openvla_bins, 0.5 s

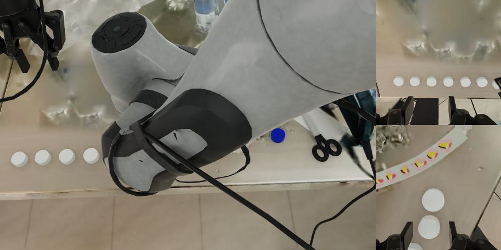R -44 56 746, 11 47 87, 39 79 -48, 52. L -257 -104 654, 10 68 72, 99 -5 -9, 50. Camera 700, -10 -47 -88

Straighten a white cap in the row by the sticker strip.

128 128 129 128 128 128 149 128 128 128 128 128 128 143
